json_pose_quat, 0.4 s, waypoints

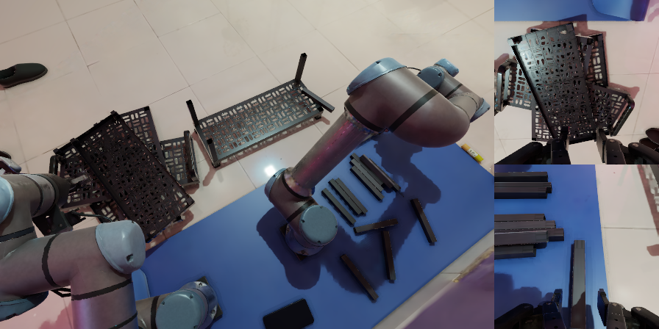R 202 -744 74, 0 51 -86, 100 0 0, 45. L 377 290 421, 45 2 -89, 1 100 3, 36. Camera -2 24 1003, 34 -20 -92, -51 -86 0
{"right": {"position": [0.202, -0.744, 0.074], "rotation": [0.186, -0.683, -0.682, -0.186], "gripper": 0.045}, "left": {"position": [0.377, 0.290, 0.421], "rotation": [0.233, 0.009, 0.972, 0.012], "gripper": 0.036}}

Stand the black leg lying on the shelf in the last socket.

{"right": {"position": [0.260, -0.723, 0.089], "rotation": [0.127, -0.817, -0.537, -0.166], "gripper": 0.046}}
